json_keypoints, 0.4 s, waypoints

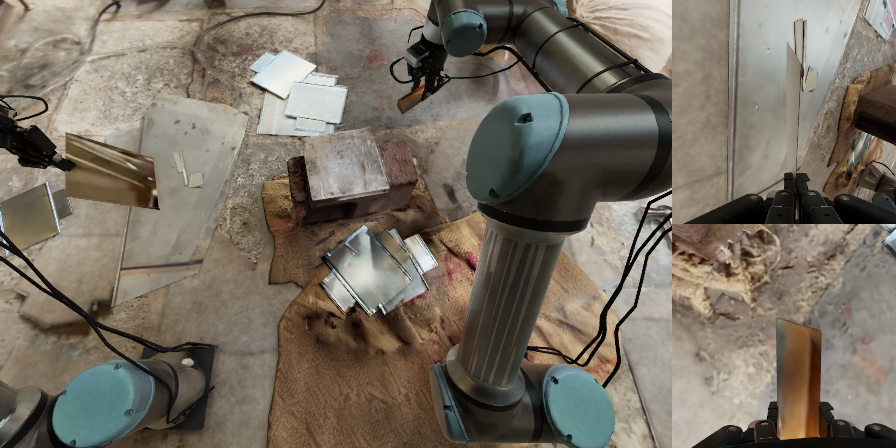R 762 -229 112, 0 0 -100, 78 63 0, 34. L 472 643 170, -27 -73 -63, 21 -68 70, 4. Camera 80 2 776, 38 1 -93, 1 -100 -1
{"right": {"points": [761.5, -229.3, 232.3, 740.6, -246.4, 112.3, 782.8, -212.4, 112.3]}, "left": {"points": [505.1, 730.5, 244.8, 474.8, 634.5, 178.3, 469.8, 651.1, 161.1]}}

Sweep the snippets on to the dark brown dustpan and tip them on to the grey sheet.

{"right": {"points": [761.6, -229.1, 232.3, 753.8, -235.7, 112.3, 769.5, -223.1, 112.2]}, "left": {"points": [622.8, 701.6, 239.7, 568.5, 621.2, 168.4, 567.9, 636.0, 155.0]}}
